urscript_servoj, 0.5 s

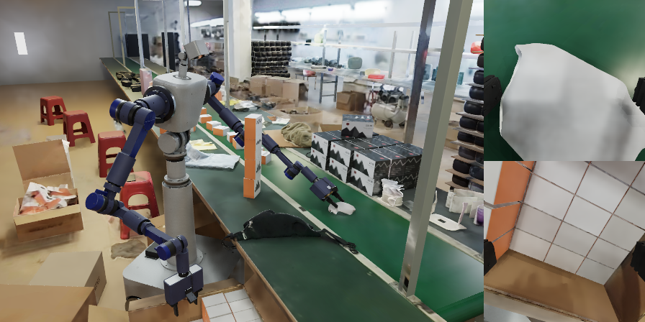R joints -93 56 110 -85 37 83 8, 345 -639 335, 1 -1 -100, -44 -90 0, 81. L joints 22 107 -25 -3 15 5 -76, 814 122 500, 80 -27 -53, -27 -96 9, 82. Camera 933 -1609 1333, -33 88 -34, 94 35 0
servoj([-1.6207, 0.9691, 1.9171, -1.4892, 0.6448, 1.4481, 0.1327]) # right
rq_move(2) # right
servoj([0.3898, 1.8753, -0.4301, -0.0601, 0.2601, 0.0798, -1.3221]) # left
rq_move(0) # left

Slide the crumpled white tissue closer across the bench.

rq_move(0) # right
servoj([0.3904, 1.8740, -0.4396, -0.0600, 0.2801, 0.0731, -1.3389]) # left
rq_move(17) # left
